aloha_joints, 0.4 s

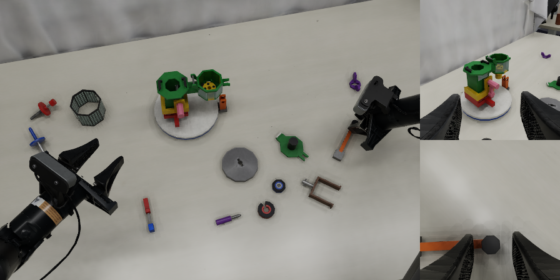R joints -30 125 -81 39 50 -103, 430 -389 34, 32 39 -87, 79 -62 1, 32. L joints 1 88 -27 54 -58 -27, 343 153 212, 72 -67 -18, -68 -73 1, 52. Camera -6 9 986, 42 -5 -91, -13 -99 0
[0.019, 1.540, -0.466, 0.948, -1.012, -0.478, 0.52, -0.519, 2.188, -1.407, 0.678, 0.880, -1.799, 0.32]

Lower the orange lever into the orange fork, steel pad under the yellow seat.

[0.019, 1.540, -0.466, 0.948, -1.012, -0.478, 0.52, -0.517, 2.188, -1.403, 0.678, 0.880, -1.802, 0.29]
